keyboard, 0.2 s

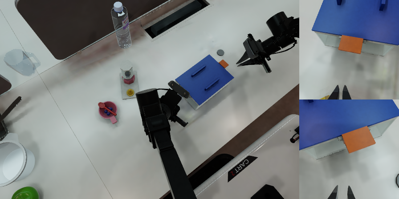R 372 702 437, -65 75 -15, -26 -3 96, 10. L 83 674 252, 42 71 57, 77 5 -63, 5. Camera 772, 0 93 37, 100 0 0

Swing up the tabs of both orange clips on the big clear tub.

R> a20 f7 w20 k4 q12 j5 x6 L> d11 f21 w23 k1 e7 l1 x1
